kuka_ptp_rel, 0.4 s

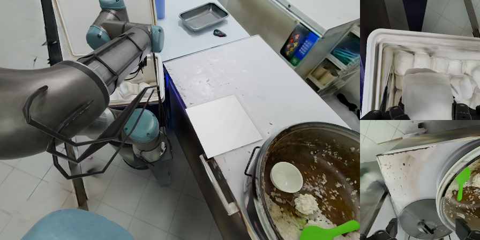R joints 46 -126 109 -96 -71 -41, 378 -370 684, 48 -2 -88, 1 100 -2, 88. L joints 156 -114 136 -112 -90 -22, 1 624 401, 1 0 -100, -100 4 -1, 59. Camera 62 2 1009, 12 47 -88, 97 -24 0

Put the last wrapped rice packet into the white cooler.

L: PTP_REL {A1 4.10, A2 9.15, A3 4.82, A4 -13.96, A5 -0.04, A6 4.11}
L: GRIP(19.0)
